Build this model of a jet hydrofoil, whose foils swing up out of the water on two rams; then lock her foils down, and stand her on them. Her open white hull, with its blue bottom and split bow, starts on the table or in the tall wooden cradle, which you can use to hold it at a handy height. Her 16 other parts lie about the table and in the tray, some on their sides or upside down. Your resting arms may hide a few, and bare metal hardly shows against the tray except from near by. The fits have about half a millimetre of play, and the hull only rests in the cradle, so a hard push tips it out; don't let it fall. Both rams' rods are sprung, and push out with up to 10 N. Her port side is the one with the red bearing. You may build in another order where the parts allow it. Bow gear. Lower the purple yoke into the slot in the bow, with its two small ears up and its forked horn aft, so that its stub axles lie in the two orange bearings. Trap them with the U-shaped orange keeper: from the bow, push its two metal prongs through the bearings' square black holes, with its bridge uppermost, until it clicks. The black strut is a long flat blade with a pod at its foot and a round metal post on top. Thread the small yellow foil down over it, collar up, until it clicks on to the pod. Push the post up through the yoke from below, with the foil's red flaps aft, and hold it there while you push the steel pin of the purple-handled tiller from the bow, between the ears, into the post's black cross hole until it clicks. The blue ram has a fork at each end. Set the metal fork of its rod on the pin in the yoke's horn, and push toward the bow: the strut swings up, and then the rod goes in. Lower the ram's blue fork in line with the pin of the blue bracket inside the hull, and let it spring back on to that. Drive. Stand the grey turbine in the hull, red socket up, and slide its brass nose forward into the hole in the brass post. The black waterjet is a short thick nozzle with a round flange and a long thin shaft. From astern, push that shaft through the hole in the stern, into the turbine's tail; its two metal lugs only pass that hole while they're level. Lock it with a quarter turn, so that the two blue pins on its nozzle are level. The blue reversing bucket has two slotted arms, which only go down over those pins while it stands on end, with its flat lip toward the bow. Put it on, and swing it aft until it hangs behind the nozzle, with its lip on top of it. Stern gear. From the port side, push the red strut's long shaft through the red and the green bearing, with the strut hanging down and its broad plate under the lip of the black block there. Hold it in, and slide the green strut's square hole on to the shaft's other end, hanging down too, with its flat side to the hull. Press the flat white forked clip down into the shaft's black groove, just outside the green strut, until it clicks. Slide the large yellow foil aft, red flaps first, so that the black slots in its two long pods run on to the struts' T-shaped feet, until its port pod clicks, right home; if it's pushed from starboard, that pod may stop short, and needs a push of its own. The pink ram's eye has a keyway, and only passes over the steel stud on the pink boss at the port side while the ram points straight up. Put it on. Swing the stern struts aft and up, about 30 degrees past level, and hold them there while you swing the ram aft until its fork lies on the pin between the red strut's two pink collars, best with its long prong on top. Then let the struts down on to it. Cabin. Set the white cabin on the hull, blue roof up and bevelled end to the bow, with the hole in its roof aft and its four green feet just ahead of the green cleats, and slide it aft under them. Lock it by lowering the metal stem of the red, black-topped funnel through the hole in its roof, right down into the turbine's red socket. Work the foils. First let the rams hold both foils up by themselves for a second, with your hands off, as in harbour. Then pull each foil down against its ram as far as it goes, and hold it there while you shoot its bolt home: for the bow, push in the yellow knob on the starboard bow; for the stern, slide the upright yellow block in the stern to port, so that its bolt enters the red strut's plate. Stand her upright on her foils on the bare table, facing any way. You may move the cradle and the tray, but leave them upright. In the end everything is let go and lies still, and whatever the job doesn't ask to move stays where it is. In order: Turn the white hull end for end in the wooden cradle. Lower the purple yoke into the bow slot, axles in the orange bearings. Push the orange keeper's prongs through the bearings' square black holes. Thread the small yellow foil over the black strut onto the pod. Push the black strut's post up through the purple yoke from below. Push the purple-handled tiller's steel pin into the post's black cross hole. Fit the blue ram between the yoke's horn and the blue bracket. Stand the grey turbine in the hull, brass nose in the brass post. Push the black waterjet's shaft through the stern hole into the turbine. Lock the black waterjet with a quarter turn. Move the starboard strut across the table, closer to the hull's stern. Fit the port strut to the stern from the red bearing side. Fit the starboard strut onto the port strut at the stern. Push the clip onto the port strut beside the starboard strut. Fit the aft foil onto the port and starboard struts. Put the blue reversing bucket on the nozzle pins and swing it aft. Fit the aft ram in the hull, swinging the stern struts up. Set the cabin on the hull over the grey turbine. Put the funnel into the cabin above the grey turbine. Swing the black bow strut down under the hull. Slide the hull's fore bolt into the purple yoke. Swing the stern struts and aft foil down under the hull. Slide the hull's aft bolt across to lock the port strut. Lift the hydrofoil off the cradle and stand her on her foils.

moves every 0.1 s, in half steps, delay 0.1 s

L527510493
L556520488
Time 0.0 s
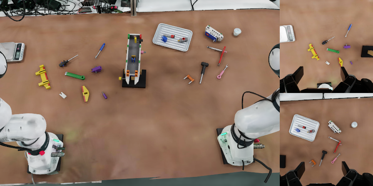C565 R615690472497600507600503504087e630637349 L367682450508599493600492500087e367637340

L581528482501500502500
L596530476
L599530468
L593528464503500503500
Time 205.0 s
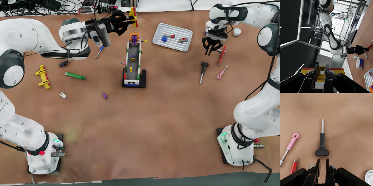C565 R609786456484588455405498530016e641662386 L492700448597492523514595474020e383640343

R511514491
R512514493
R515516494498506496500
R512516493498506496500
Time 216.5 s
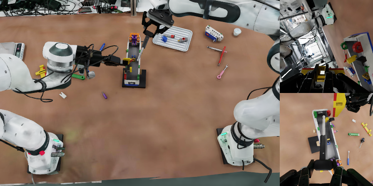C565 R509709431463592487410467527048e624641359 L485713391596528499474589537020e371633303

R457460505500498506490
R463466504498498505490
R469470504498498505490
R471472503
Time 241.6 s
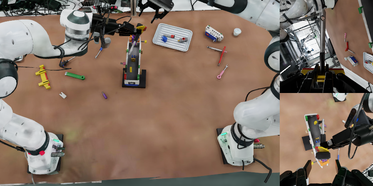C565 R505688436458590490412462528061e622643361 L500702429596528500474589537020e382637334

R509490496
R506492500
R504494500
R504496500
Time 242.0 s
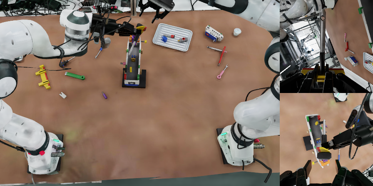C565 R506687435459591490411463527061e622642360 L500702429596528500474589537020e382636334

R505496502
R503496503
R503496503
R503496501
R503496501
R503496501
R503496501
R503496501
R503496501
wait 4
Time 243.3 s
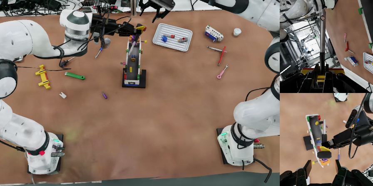C565 R507687435459591490411463527061e622642360 L500702428596528500474589537020e382636334

hold
R496480506512494497500 L497502514493486499490
R492458512526490496500 L492504529486470497490
R488440518538486493500 L489506541479458496490
R484432519546484492500 L486510540475452497490
R479444522548482491500 L488508535473450498490
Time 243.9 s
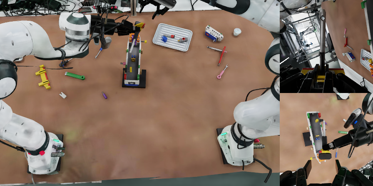C565 R506681436460592497410461519061e621641358 L499703434596525511473592529020e382636333

R478458526549482493500 L488506535471450497490
R476484531549482493500 L488506533469450498490
R478508535551482492500 L488506535468450496490
R478540535551484492500 L487506538468450496490
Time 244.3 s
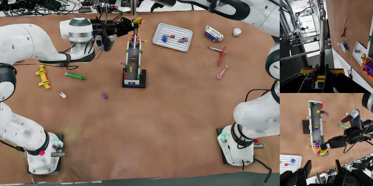C565 R504673438462592513408462501061e620639353 L496704440592525531470595511020e382636331

R479562532553484491500 L490504539470450495490
R486576534548486491500 L497500529477464496490
R492576533542490492500 L505500517484478498490
R493566531534492493500 L508502510491490499490
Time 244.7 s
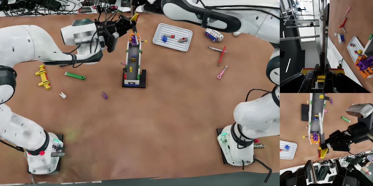C565 R499681441462588529407465485061e619638348 L493705445584528547472596493020e383636330

R493548526526494496500 L507504508494494500490
R491534525518496497500 L509506507494494500490
R488524524513498499500 L509506507494494500490
R484518519509500501500 L509506507494494500490
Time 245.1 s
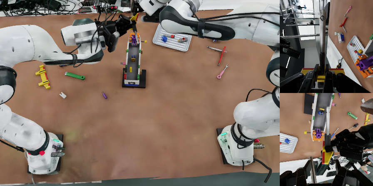C565 R499689444465586537407471478061e619637347 L493704445583528547472596492020e383636330

R476518516506500504500 L509506507494494500490
R469522513505500507500 L509506507494494500490
R463524511503500507500 L511504506494496500490
R461526510503500507500 L513504505
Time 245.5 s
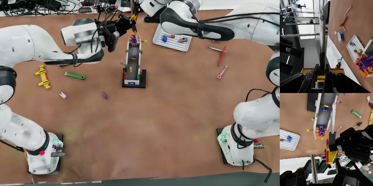C565 R501690446466586539406474477061e619638347 L493705445583528548473596491020e383636330

R463524509501500508500 L512504504
R464518506501500508500 L512506504
R465514505501500508500 L512506504
R467510505501500508500 L512506504
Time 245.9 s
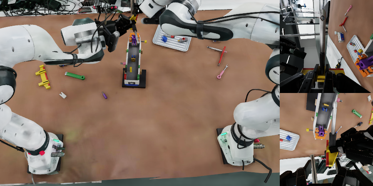C565 R500693447466585539406474477061e619638349 L493704445583528548473596491020e383636330

R468508502501500508500 L512506504
R468508502501500508500 L512506504
R468508502500500506500 L512506504
R468508502500500506500 L510506504
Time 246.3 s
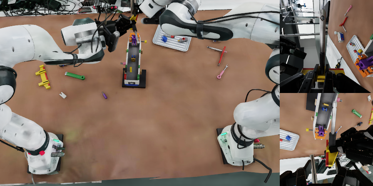C565 R500693447466585539406473477061e619638349 L493705445583529549473596490020e383636330

R468508502500500506500 L508504503
R468508502500502506500 L503502503
R469508504500502506500
R471506503500500506500
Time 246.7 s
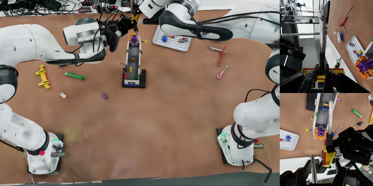C565 R499693447466585540406474477061e619638350 L494705446582529549473595488020e384636331

R476502505500500506500
R479500506500500506500
R479498506500500506500
R478498505500500506500
R478498505500500506500
R478498505500500506500
R478498505500500506500
R478498505500500506500
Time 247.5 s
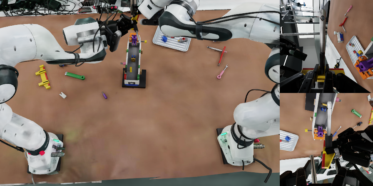C565 R498694447466585540406473477061e619639351 L494705446582530549473595488020e384636331

R480500504
R486500503
R493500503
R496498502
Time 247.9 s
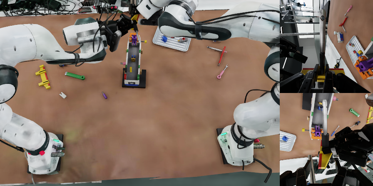C565 R496694447464584539407471477061e618639352 L494705446582530549473595488020e384636331

hold
hold
hold
hold
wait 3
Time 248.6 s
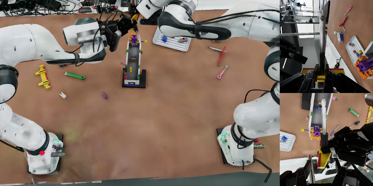C565 R496694447464584540407471477061e618639353 L494705446582530549473595488020e384636331

hold
R491516506504502500500
R485530510506504500500
R483530507
R481538508
R485536510
